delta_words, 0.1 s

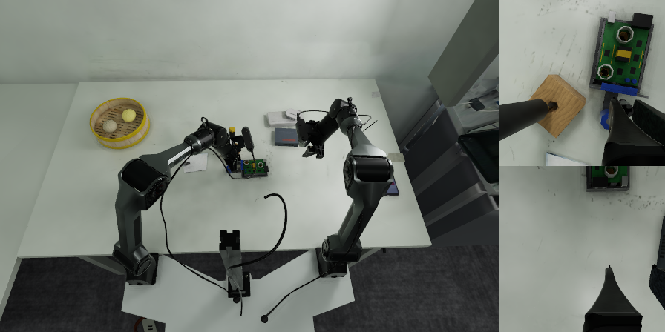R 210 858 558, -34 94 -2, -10 -2 99, 38. L -32 891 532, 29 95 15, 23 8 -97, 15. Camera 972, 1 87 50, 100 -1 0

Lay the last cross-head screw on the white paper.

R left 35 down 5 near 4 tipaway 0 close 1 L left 39 up 2 away 5 tipaway 1 ccw 3 tipright 7 close 15
